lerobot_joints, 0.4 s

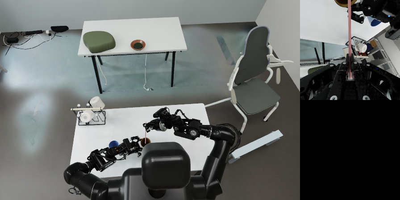R joints 92 -32 7 99 -48 30 -23, 390 36 262, 34 66 -67, -67 67 32, 5. L joints -31 35 -19 -91 132 5 -14, 333 31 83, 36 -83 -42, -92 -40 0, 71. Camera -94 35 1308, 54 -3 -84, -6 -100 0
{"right_j1.pos": 92.4, "right_j2.pos": -32.1, "right_j3.pos": 6.5, "right_j4.pos": 99.2, "right_j5.pos": -47.5, "right_j6.pos": 30.4, "right_j7.pos": -23.0, "right_grip.pos": 6, "left_j1.pos": -31.2, "left_j2.pos": 35.3, "left_j3.pos": -18.7, "left_j4.pos": -90.7, "left_j5.pos": 131.6, "left_j6.pos": 4.8, "left_j7.pos": -13.9, "left_grip.pos": 81}

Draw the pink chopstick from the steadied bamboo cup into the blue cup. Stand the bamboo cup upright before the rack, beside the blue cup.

{"right_j1.pos": 96.9, "right_j2.pos": -38.0, "right_j3.pos": 10.2, "right_j4.pos": 100.0, "right_j5.pos": -46.3, "right_j6.pos": 35.0, "right_j7.pos": -19.3, "right_grip.pos": 0, "left_j1.pos": -34.2, "left_j2.pos": 40.0, "left_j3.pos": -17.5, "left_j4.pos": -96.7, "left_j5.pos": 127.2, "left_j6.pos": 2.7, "left_j7.pos": -10.8, "left_grip.pos": 34}
